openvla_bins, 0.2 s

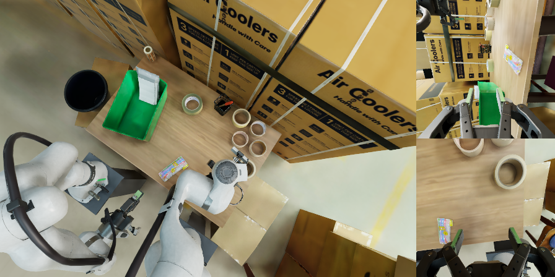R 60 160 996, 1 17 99, 75 65 -12, 85. L -321 260 1036, 61 -75 25, -7 27 96, 45. Camera 1201, 0 -18 -98

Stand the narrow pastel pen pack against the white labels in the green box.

91 111 145 123 125 139 255 119 149 158 133 134 132 179
